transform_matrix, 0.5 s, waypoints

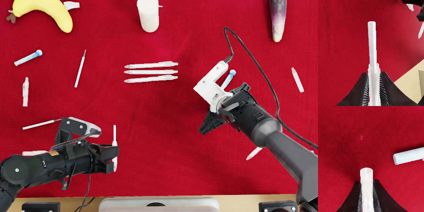R 288 -166 28, 5 -1 -100, 70 -71 4, 10. L 192 103 151, 12 -67 -73, -18 -74 65, 10. Camera 257 -10 853, 5 0 -100, -2 -100 -1
right matrix: 0.713 0.699 0.046 0.288 0.700 -0.714 -0.008 -0.166 0.028 0.038 -0.999 0.028; gripper: 0.010
left matrix: 0.976 -0.182 0.123 0.192 -0.052 -0.737 -0.674 0.103 0.213 0.651 -0.729 0.151; gripper: 0.010

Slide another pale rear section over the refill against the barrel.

right matrix: 0.669 0.734 0.119 0.308 0.739 -0.674 0.006 -0.161 0.085 0.084 -0.993 0.043; gripper: 0.000
left matrix: 0.976 -0.181 0.123 0.192 -0.053 -0.738 -0.673 0.103 0.212 0.650 -0.729 0.151; gripper: 0.000
